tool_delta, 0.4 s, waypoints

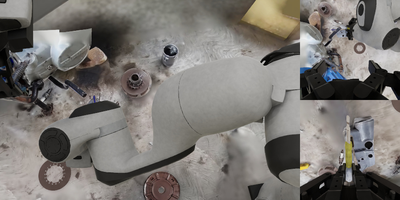R -163 879 280, 7 90 42, -100 7 2, 11. L -246 498 261, 1 100 0, 15 0 -99, 85. Camera 1019, 0 93 38, 100 0 0

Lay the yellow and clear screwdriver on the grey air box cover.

R487544531496500481489
